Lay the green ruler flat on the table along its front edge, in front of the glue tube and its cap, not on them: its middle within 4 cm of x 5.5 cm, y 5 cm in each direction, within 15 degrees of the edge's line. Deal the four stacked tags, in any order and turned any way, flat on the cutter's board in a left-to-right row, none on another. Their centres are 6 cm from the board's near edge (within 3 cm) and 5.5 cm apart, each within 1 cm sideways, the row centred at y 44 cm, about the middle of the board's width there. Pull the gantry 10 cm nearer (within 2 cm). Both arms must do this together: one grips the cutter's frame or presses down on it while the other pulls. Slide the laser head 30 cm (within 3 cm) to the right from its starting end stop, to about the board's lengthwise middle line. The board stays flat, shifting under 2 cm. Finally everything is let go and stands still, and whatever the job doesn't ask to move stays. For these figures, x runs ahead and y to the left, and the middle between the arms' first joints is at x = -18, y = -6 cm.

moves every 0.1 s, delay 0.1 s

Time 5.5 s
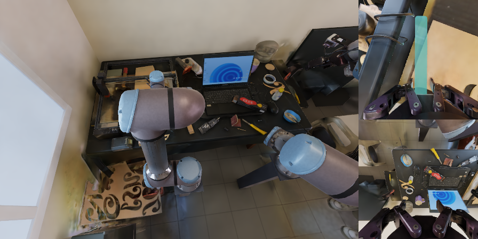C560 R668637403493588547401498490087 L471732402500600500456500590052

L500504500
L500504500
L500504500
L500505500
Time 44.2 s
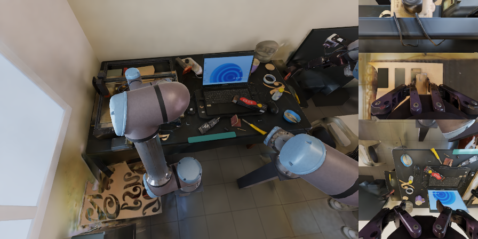C560 R668637403493588547401498490087 L439730405500600500401500488032

L478502497
L479505497
L479507497
L484507497
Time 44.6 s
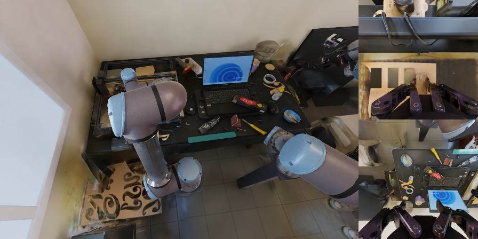C560 R668637403493588547401498490087 L433730404500600500401500488032

L488508498
L492508499
L496507499
L498505499
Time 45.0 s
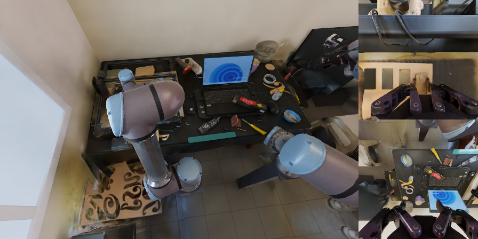C560 R668637403493588547401498490087 L430732404500600500401500488032

L499501499500500500514
L500498499500500500512
L500492499500500500512
L500486499500500500512
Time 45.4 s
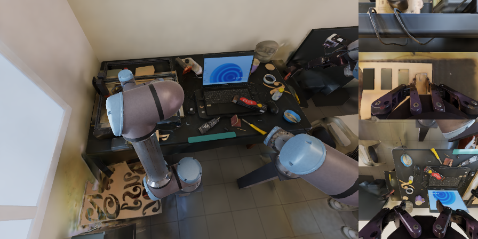C560 R668637403493588547401498490087 L430732404500600500401500488032

L500481500500500500511
L500477500
L500476500
L500475500
